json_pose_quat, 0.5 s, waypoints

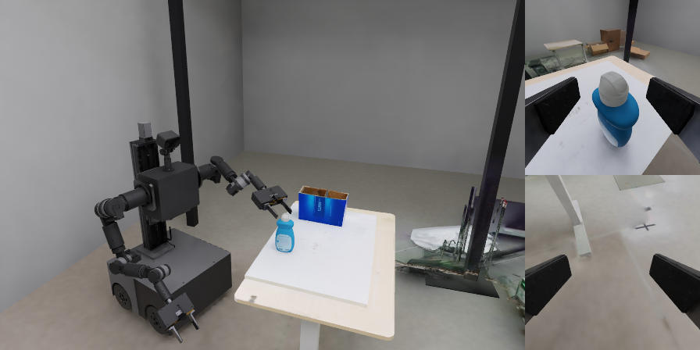R 616 -404 -286, 72 -1 -70, -4 -100 -3, 86. L 816 47 190, 88 -32 -34, -35 -94 -1, 73. Base. Camera 1591 -1187 911, -55 76 -34, 81 59 0
{"right": {"position": [0.616, -0.404, -0.286], "rotation": [0.004, -0.921, 0.024, -0.388], "gripper": 0.086}, "left": {"position": [0.816, 0.047, 0.190], "rotation": [0.096, 0.807, -0.148, 0.564], "gripper": 0.073}, "base": [0.000, 0.000, 0.000]}

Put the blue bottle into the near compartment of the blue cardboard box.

{"right": {"position": [0.616, -0.405, -0.285], "rotation": [0.004, -0.921, 0.023, -0.388]}, "left": {"position": [0.831, 0.041, 0.180], "rotation": [0.101, 0.808, -0.145, 0.562], "gripper": 0.065}}
